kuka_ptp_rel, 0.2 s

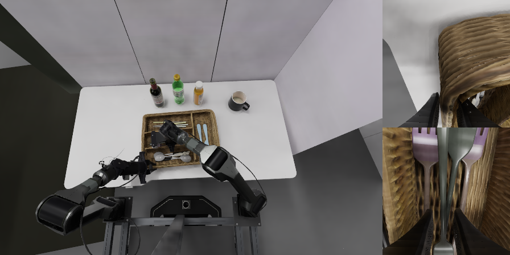R joints 51 137 -107 -2 63 -47, 315 57 37, 4 4 -100, 99 13 5, 19. L joints -21 81 -19 -68 28 -52, 175 140 68, 15 -52 -84, 99 7 13, 17. Camera 29 -39 1012, 35 -1 -94, -2 -100 1

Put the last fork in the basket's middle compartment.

R: PTP_REL {A1 -0.02, A2 -1.92, A3 -1.08, A4 0.06, A5 2.46, A6 -0.12}
R: GRIP(20.3)
L: GRIP(7.5)
